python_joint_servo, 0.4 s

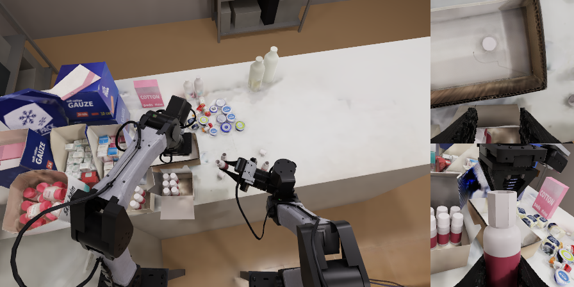R joints 7 93 29 52 -60 -26, 329 -42 157, 38 92 -12, 90 -34 27, 21. L joints -19 110 96 -64 -2 -21, 391 105 134, 20 -3 -98, 3 -100 4, 35. Camera 52 -23 878, 44 1 -90, 3 -100 0
right.servo_j([0.124, 1.628, 0.501, 0.906, -1.050, -0.462])
right.gripper.move(0.021)
left.servo_j([-0.325, 1.919, 1.677, -1.124, -0.028, -0.366])
left.gripper.move(0.035)

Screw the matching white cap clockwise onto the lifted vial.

right.gripper.move(0.013)
left.servo_j([-0.293, 2.124, 1.764, -1.060, -0.094, -0.495])
left.gripper.move(0.036)
